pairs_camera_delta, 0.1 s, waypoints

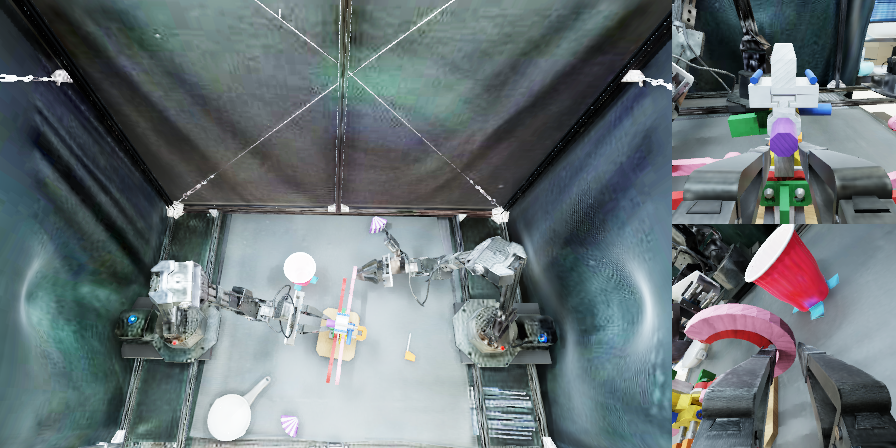R 67 159 1198, -98 11 15, 10 -33 94, 14. L -25 287 1089, 98 17 -5, -17 89 -43, 19. Camera 1240, 1 -44 -90

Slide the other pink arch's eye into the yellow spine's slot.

R: position x=+1 y=+3 z=+2 rotation rx=-0.1 ry=+0.1 rz=-0.2 grip=-14 | L: position x=+1 y=-1 z=+0 rotation rx=+0.2 ry=-0.1 rz=+0.0 grip=-10
